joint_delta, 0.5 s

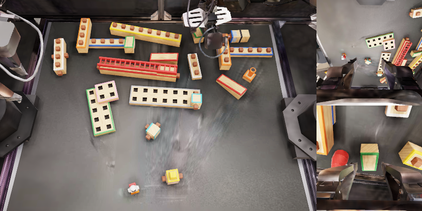R joints -41 23 9 -14 46 -133, 346 -136 42, 26 6 -97, -20 98 1, 42. L joints -9 -47 32 4 85 -12, -8 288 281, 0 -31 -95, 100 1 0, 50. Camera -254 2 729, 41 0 -91, 1 -100 0

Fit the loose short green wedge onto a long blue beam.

R497536492497482503499 L500500500500500500501
